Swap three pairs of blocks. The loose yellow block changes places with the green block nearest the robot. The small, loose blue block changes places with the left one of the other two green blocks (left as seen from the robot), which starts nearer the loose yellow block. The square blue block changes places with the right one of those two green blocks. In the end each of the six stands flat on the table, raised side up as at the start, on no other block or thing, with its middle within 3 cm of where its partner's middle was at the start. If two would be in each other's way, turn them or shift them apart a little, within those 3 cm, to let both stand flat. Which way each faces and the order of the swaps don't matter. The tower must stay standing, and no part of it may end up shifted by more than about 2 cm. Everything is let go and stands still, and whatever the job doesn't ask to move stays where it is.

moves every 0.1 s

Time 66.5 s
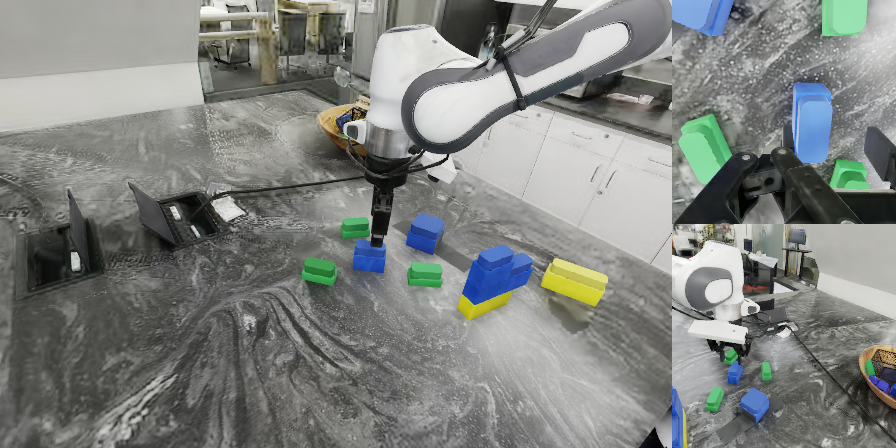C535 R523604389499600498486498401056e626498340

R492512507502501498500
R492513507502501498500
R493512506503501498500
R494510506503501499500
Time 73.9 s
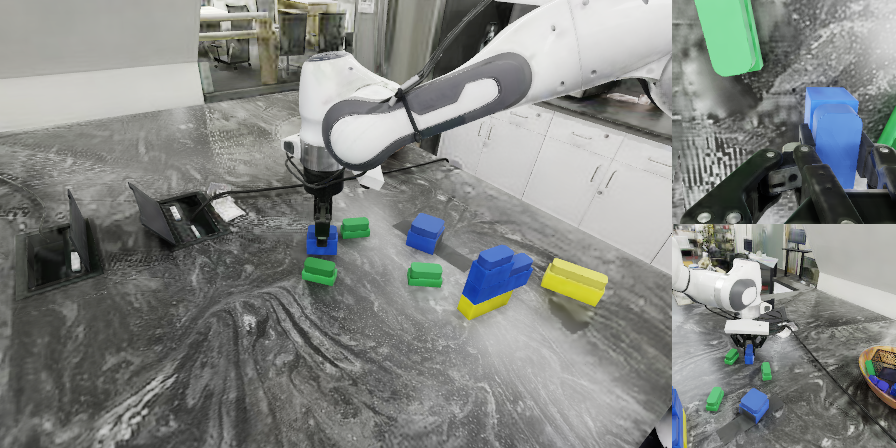C535 R497615400500600502500502400031e604518353

R494508505498498500490
R494506504
R494505504
R494505504
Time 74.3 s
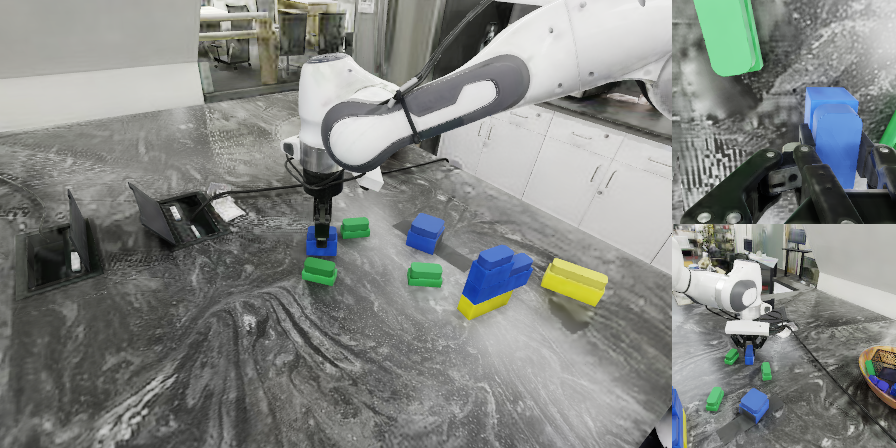C535 R497616400500600501500501400031e604519353

R494505504
R495505503
R497504502
R499502501
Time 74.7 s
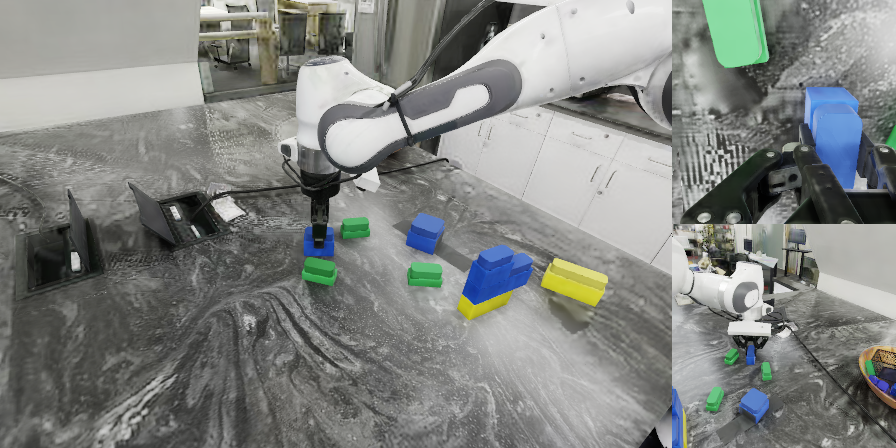C535 R496617401500600501502501400031e603521354

hold
hold
R501500498
R501500497
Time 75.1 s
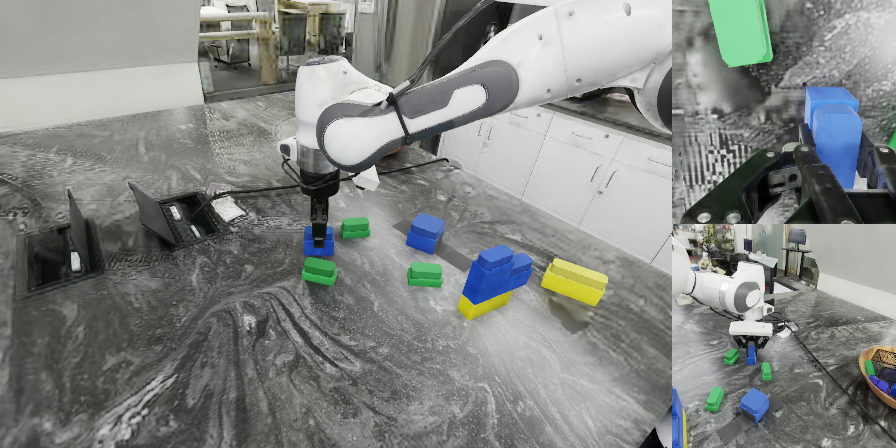C535 R496617402500600500502500400031e602522354

R501500497
R501500497
R501500497
R501500498
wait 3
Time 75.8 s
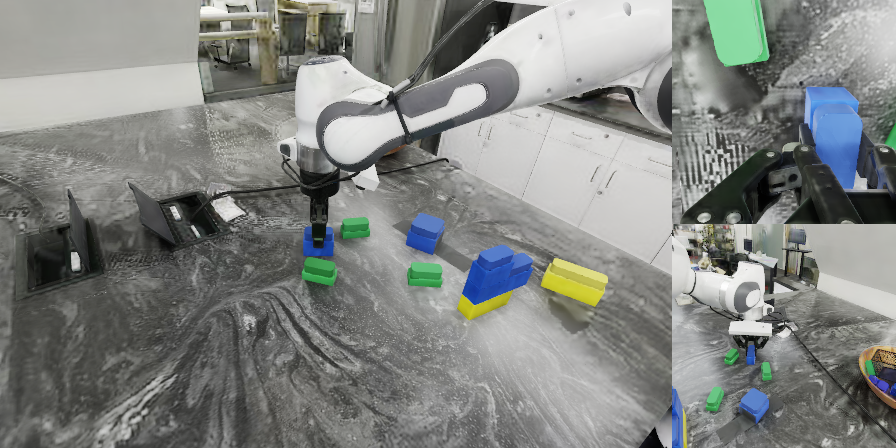C535 R495617401500600500502500400031e602522354

R502499499501499499525
R501497499501499499525
R502488499501500499525
R503480500501500500517
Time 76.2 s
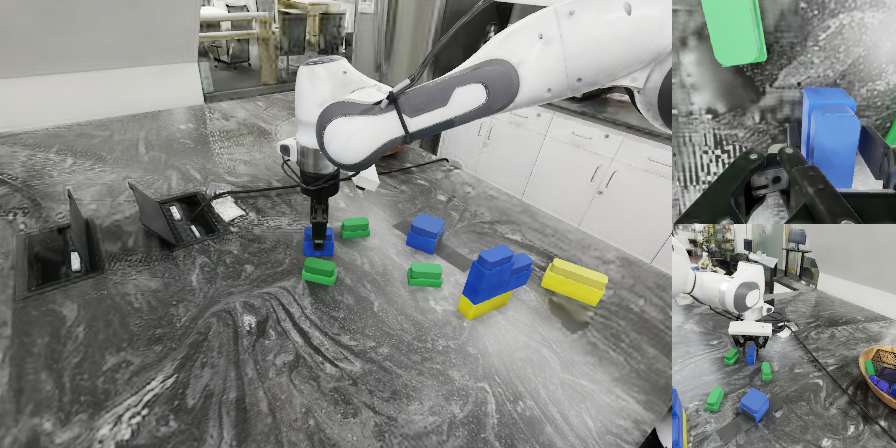C535 R496617401500600499503499400052e603521354

R511467501501498500508
R518456502501497500500
R528458508501495500500
R536464514500494500500
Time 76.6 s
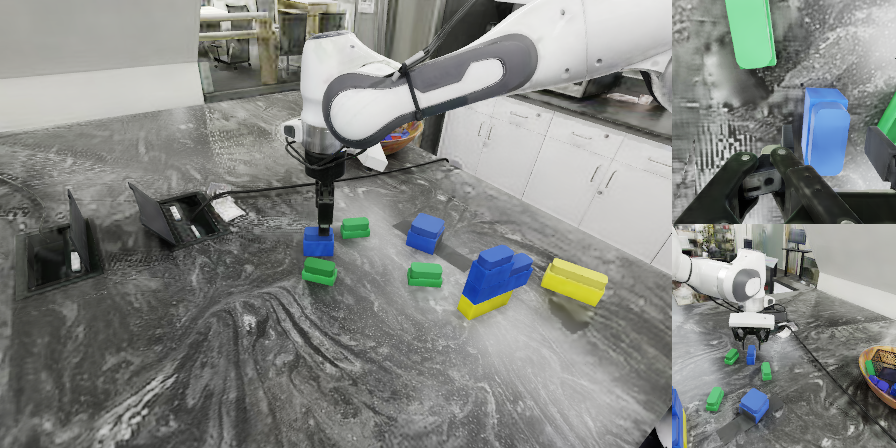C535 R499607403500600500506500400056e606517353

R541480521500493500500
R541492527500492499500
R530499519500494499500
R523506517501495500500
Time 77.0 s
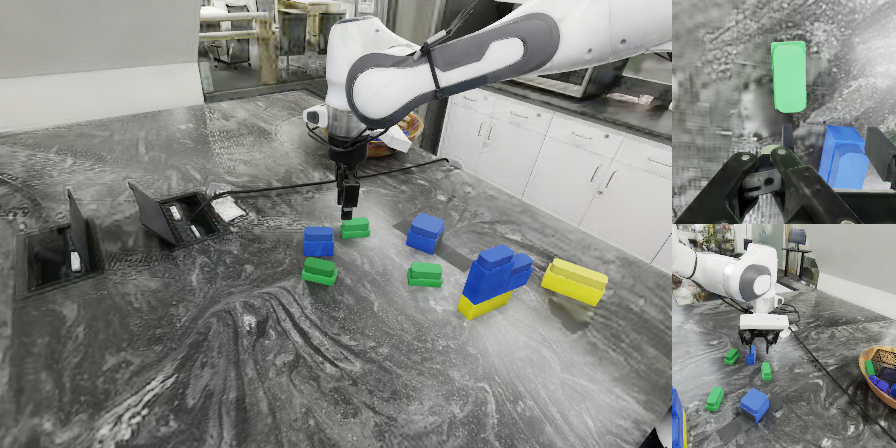C535 R509604411501600499513499401056e612513355

R517509514501495501500
R514509514501495501500
R511509514502497502500
R508508513502498502500
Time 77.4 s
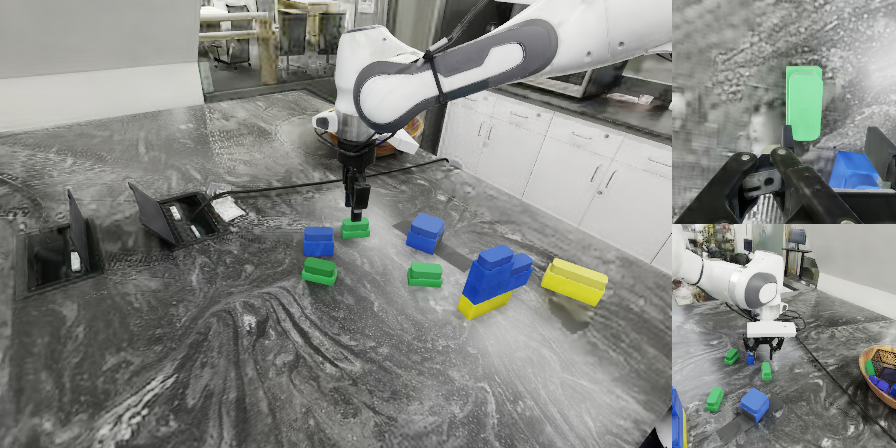C535 R514608415502600498517498402056e613513356

R506508511502498502500
R503505508
R501505507
R500506507
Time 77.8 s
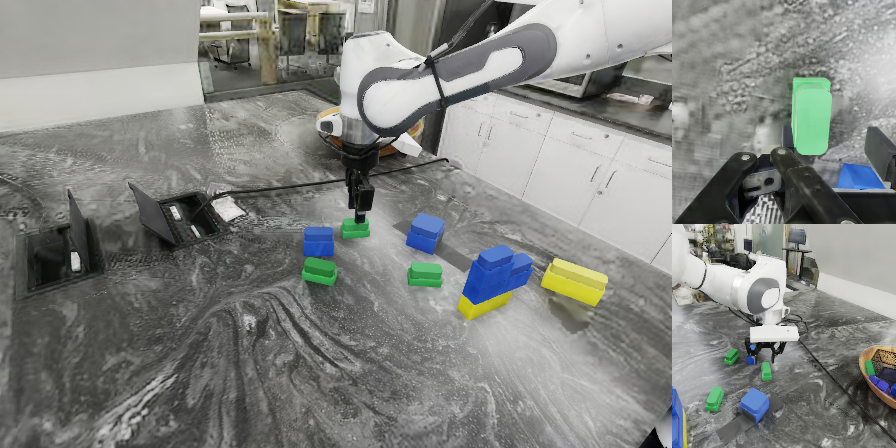C535 R516610416502600498519498402056e614513357

R499508507502500502500
R499509508
R499509508502501502500
R498507508502501502500
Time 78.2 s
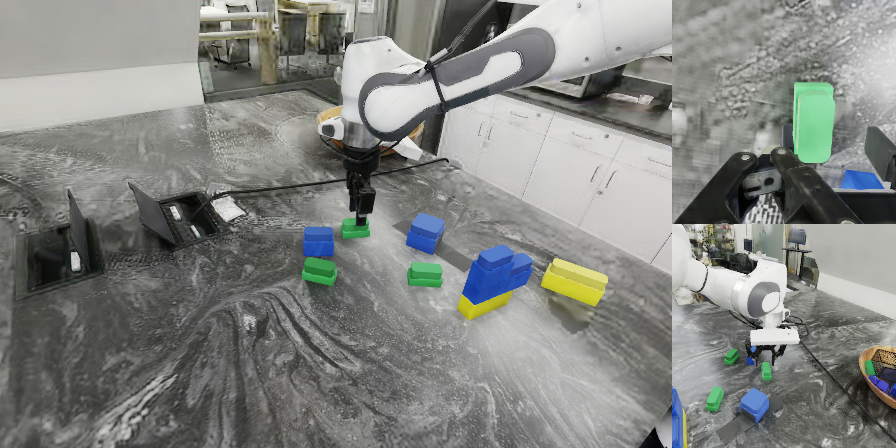C535 R516612416502600498519498402056e614513357

R497505507502500502500
R497503507502500502500
R496502506503500502500
R496501506503500502500
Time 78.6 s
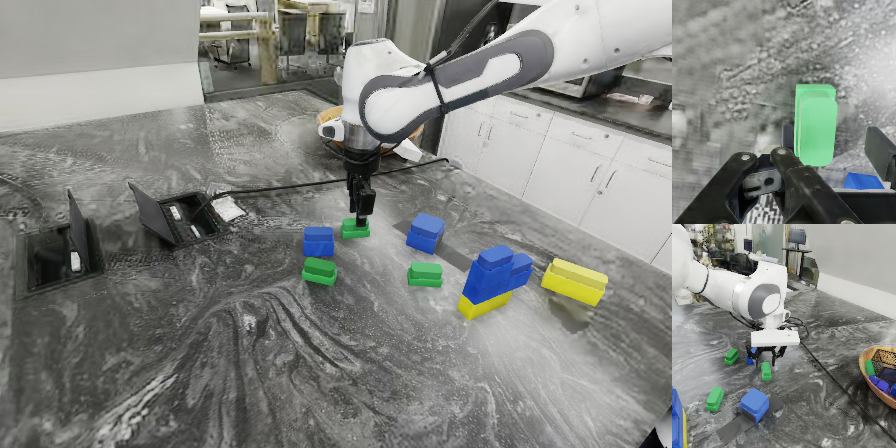C535 R516613417501600498519498402056e614513357

R497501506502500502500
R498501505
R499501504
R500500502
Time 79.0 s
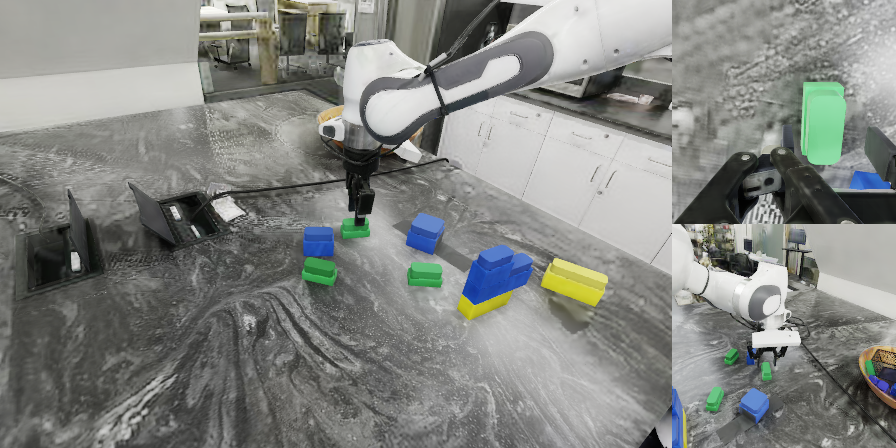C535 R516613418500600499519499402056e614513357

hold
hold
hold
R499506499
R500511499
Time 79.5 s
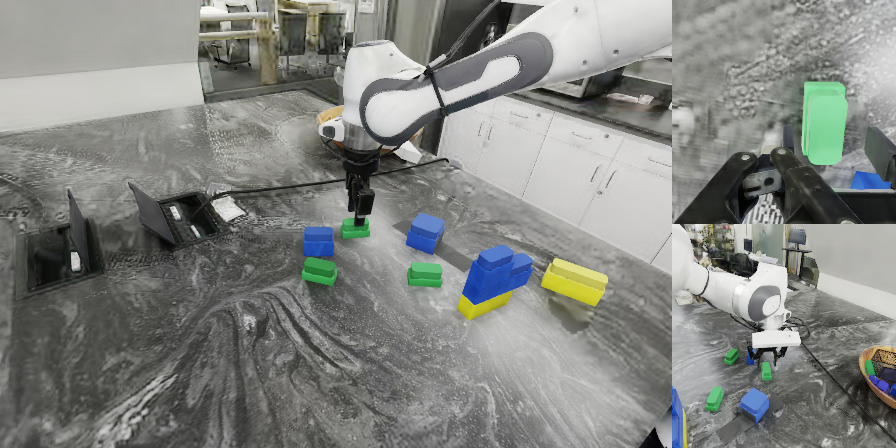C535 R515614418500600500519500402056e614513357

R500511500
R500513501
R500512501
R499512501
